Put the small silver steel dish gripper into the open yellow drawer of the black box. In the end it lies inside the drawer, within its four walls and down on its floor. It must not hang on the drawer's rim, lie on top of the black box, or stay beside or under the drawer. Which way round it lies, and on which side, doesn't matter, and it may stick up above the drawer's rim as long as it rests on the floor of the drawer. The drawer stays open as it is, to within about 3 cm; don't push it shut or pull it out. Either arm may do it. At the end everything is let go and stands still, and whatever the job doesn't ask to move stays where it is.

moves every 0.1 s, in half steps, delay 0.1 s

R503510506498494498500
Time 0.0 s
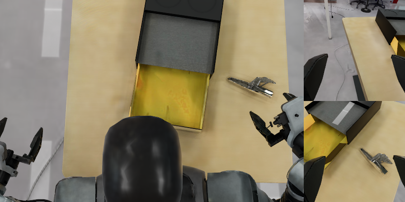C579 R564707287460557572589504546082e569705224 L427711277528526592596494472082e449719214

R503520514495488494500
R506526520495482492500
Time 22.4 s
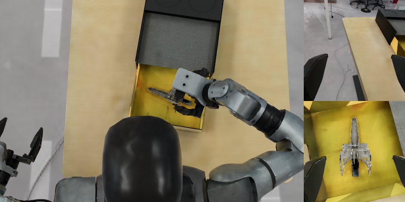C579 R518736300448583521538500593081e573691263 L427711277528526592596494472082e449719214

R512466495
R512464495
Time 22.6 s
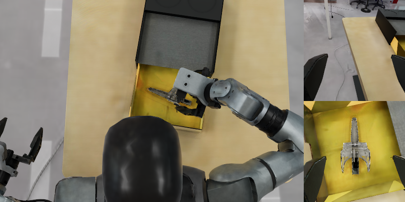C579 R519734300448583521538500593081e574689263 L427711277528526592596494472082e449719214

R508470497
R504482498
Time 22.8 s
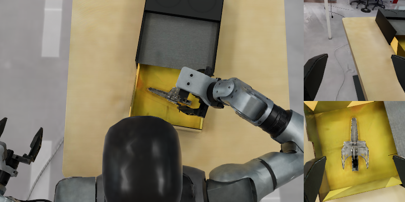C579 R520731299448583521538500593081e575688262 L427711277528526592596494472082e449719214

R502492500
hold
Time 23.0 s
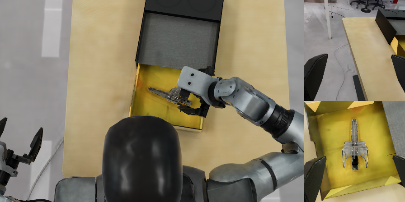C579 R520730299448583521538500593081e575687262 L427711277528526592596494472082e449719214

hold
hold
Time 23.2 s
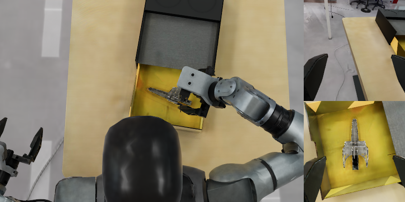C579 R520729299448583521538501593081e575687262 L427711277528526592596494472082e449719214

hold
hold
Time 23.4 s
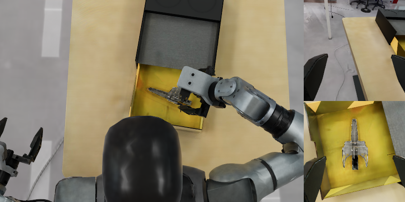C579 R520729299448583521538500593081e575687262 L427711277528526592596494472082e449719214

hold
hold
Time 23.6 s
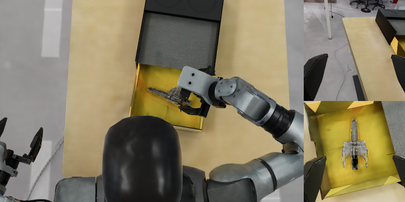C579 R520729299448583521538500593081e575687262 L427711277528526592596494472082e449719214

hold
hold
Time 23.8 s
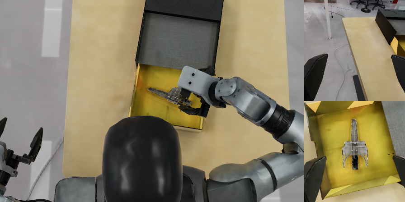C579 R520729299448583521538501593081e575687262 L427711277528526592596494472082e449719214

hold
hold
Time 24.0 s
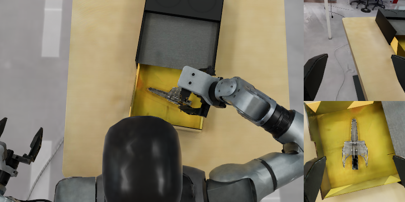C579 R520729299448583521538501592081e575687262 L427711277528526592596494472082e449719214

hold
hold
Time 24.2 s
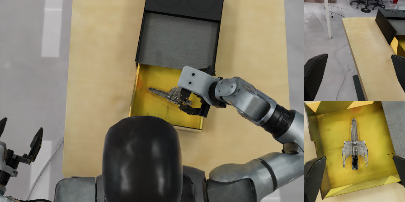C579 R520729299448583521538501592081e575687262 L427711277528526592596494472082e449719214

done
